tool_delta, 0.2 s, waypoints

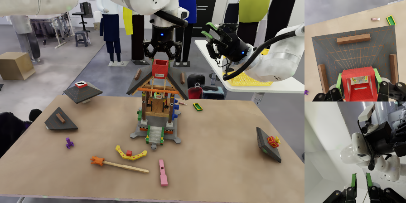R 190 121 597, -85 -51 -10, -48 84 -24, 23. L 41 263 642, 2 97 25, 99 1 -12, 61. Camera 577, 1 57 82, 100 -2 0

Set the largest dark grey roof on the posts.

R500500500500500500501 L499500504500500500460
